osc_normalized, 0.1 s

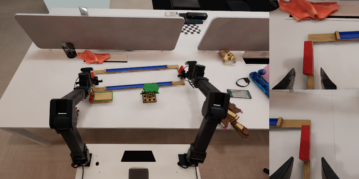R 583 -359 85, 80 6 -60, 8 -100 1, 40. L 510 330 89, 81 9 -59, 11 -99 0, 41. Camera -93 41 915, 53 -2 -85, 0 -100 2

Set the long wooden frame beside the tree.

[0.000, 0.000, 0.000, 0.002, -0.002, 0.004, 0.08, 0.000, 0.000, 0.000, 0.000, 0.000, 0.000, 0.04]
